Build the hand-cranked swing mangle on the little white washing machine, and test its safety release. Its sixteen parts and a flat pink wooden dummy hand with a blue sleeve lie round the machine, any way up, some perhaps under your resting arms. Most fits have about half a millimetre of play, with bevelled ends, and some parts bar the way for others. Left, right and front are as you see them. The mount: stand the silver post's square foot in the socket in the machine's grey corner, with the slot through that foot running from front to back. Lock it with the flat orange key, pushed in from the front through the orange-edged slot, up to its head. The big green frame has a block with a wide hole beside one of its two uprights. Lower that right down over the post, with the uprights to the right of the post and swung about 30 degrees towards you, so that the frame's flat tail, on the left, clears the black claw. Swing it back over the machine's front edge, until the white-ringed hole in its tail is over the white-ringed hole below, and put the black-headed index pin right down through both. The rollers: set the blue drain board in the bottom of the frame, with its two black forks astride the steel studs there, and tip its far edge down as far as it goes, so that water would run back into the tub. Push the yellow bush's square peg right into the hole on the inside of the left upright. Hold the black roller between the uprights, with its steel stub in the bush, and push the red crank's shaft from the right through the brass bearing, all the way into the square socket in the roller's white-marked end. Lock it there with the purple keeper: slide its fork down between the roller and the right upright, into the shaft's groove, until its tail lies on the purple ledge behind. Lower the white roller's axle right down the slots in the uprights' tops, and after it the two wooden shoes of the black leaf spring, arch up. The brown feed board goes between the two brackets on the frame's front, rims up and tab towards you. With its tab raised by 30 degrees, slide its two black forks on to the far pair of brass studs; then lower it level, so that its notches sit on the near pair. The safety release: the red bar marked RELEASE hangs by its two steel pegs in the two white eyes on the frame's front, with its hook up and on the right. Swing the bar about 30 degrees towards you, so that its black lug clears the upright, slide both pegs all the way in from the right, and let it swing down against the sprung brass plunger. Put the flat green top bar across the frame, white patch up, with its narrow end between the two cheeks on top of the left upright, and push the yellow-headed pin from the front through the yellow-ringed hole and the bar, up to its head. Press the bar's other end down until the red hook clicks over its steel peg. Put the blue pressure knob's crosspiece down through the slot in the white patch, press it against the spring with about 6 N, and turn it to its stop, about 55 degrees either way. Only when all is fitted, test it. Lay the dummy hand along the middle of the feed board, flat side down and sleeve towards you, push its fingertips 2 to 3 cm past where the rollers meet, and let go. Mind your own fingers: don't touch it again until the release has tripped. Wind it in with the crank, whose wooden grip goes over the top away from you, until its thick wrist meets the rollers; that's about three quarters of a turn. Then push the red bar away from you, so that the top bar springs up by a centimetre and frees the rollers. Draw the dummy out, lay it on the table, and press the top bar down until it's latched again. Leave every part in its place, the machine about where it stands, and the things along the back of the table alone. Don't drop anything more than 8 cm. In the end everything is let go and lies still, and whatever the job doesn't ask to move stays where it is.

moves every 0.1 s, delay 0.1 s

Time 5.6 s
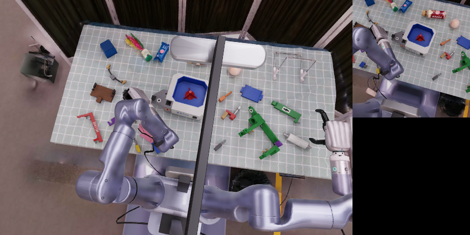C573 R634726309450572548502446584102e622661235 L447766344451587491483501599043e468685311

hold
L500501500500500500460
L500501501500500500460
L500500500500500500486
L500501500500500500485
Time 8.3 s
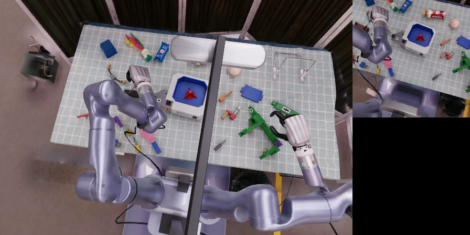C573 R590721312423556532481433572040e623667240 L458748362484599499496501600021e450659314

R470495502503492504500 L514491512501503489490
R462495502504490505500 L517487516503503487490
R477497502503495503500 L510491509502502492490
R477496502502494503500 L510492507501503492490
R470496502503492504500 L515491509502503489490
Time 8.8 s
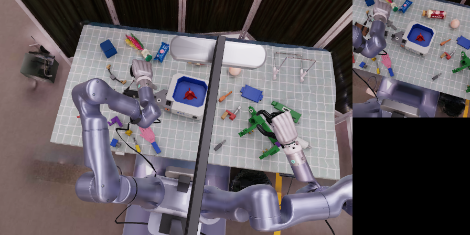C573 R577719312417550525477428566040e623670244 L465745366500600500501500600021e443655313

R462495502504491504500 L518488512503504488490
R477497501502495503500 L510492507502503493490
R477496502502494503500 L510492505501502492490
R470496502503492504500 L515491505501503489490
R462494502504490505500 L518489507503504488490
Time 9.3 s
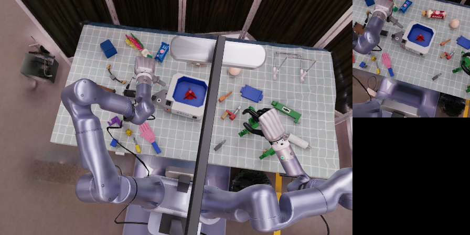C573 R563717313412544517473424559040e622675249 L472742369518598501506498600021e437653311

R477497501502494503500 L510493505502502493490
R477497502502495503500 L511493503501503493490
R470496502503493503500 L515491503502503489490
R462494502503490504500 L517489504503504487490
R477496501502494503500 L510493503502503493490
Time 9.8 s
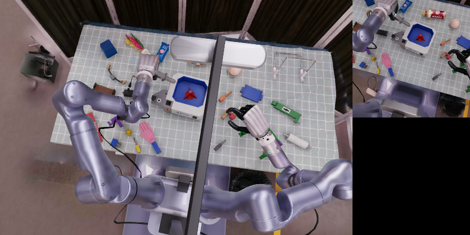C573 R548715314408539507470420552040e620680256 L480739371536593502511494599021e431653309

R477497501502494503500 L510493501502502493490
R470496502503493504500 L515491499502503489490
R462494502504491505500 L517491498502504488490
R477497501502494503500 L509493500501503493490
R492499500 L512492497502504490490
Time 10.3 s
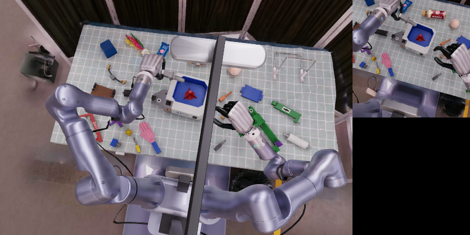C573 R534713315406533497469416544040e616686263 L487737370551586501516489598021e424657308

L520489494503505483490
L522490489503506482490
L522491485502507482490
L520491482502507481490
L518492480503506482490
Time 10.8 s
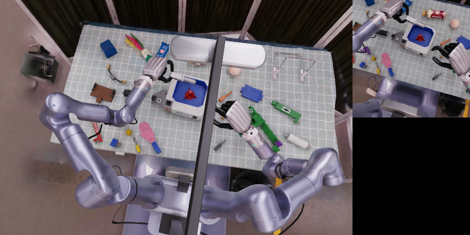C573 R533713315406533496469416543040e616686264 L497733365574568498521481596021e415667304

L516492477503506482490
L515491476503506481490
L511493474503506481490
L509493471503506482490
L505495468503506482490
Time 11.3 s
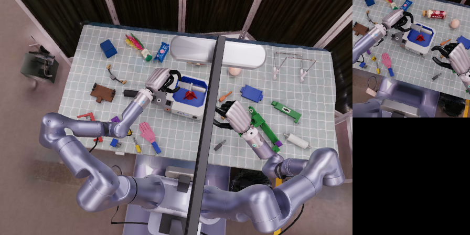C573 R533713315406533496469416543040e616686264 L504729352592539490522470593021e406685294

L504495466503506482490
L501497465503506484490
L499496468504505485490
L498497476503503489490
L498497481502503492490
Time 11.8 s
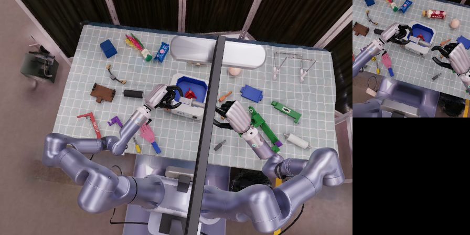C573 R533713315406533496469416543040e616686264 L506728335598510482521460589021e403699282

L497496484502502493490
L497498486502501494490e500510489
L498498488501501495490e500509490
L497498491501501496490
L497497493501501496490
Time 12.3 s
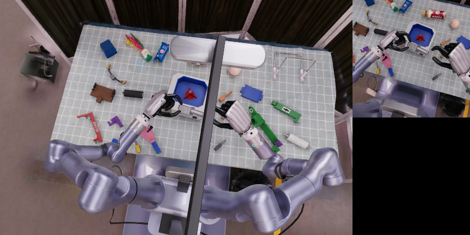C573 R533713315406533496469416543040e616686264 L505728328598501478520457588021e403704278

L498497493501501497490
L499497493501501497490
L498498493501501496490
L498498495501500497490
L499498497
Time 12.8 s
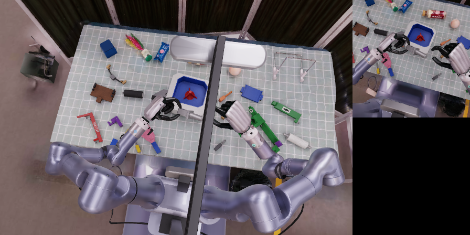C573 R533713315406533496469416543040e616686264 L504728324597496476520455587021e404706277

L499497499
L499497500
L499497500
L499497500
L499497500
L500498500
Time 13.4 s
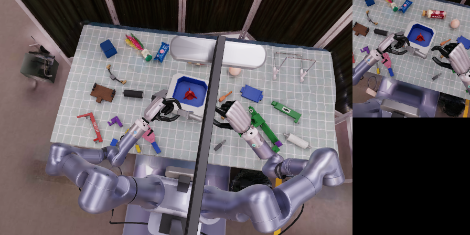C573 R533713315406533496469415543040e615687264 L504728323597495476519454587021e404706276

hold
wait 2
R492505500500501501500
R485509499500502503500
R485509498500502503500
R489508499
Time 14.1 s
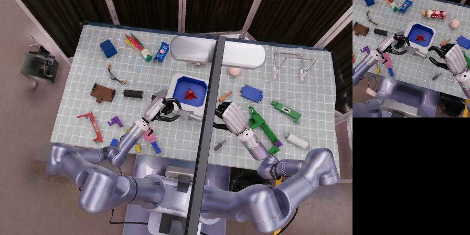C573 R529715315405531497471415543040e614691265 L504727323597495476519454587021e404706276

R490506499500501501500
R491506499
R493505499499501502500
R496503500
R496503500
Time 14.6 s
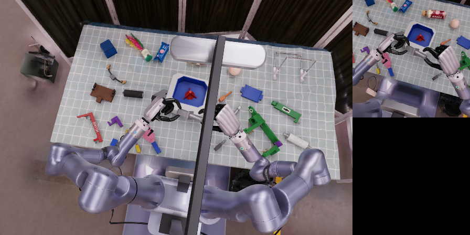C573 R524717314404528499474414544040e611697265 L504727323597495476519454587021e404706276

R495503501
R494503500
R495502500
R497501500
hold
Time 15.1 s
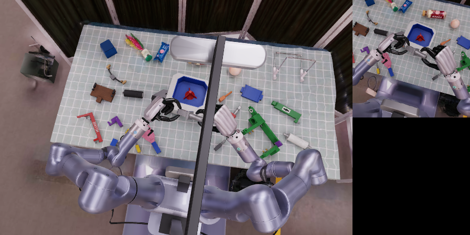C573 R522718314404528499475414545040e610699265 L504727323597495476519454587021e404706276

R500500500500500500460
R500500500500500499460
R500501500500500499486
R500501500500500500486
R500501500500500500486
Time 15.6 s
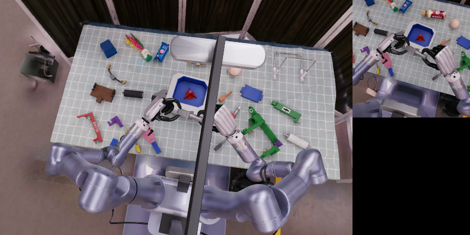C573 R522718314404528499475414545018e610699265 L504727323597495476519454587022e404706276

hold
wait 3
L500500500500500500517
L500500500500500500517
L500500500500500500514
hold
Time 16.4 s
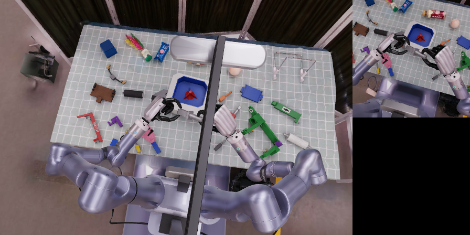C573 R522718314404528499474414545018e610699265 L504727323597495477519454587025e404706276

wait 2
L494500502
L488501503
L484502504
L485502504
L488502502
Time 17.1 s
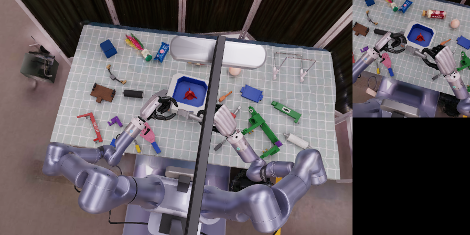C573 R522719314404528499474414545018e610699265 L500727325597494477518454587026e402704276

L491502501
L492503501
L492502502
L492502501
L493502501
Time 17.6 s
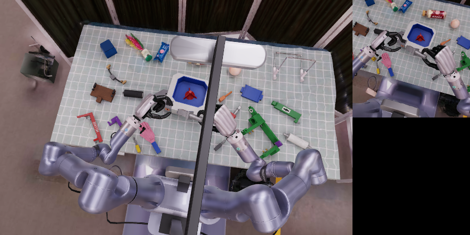C573 R522719314404528499474414545018e610699265 L495727326597495477518454587026e401702276

L494502501
L497502500
L499502499
L500502499
hold
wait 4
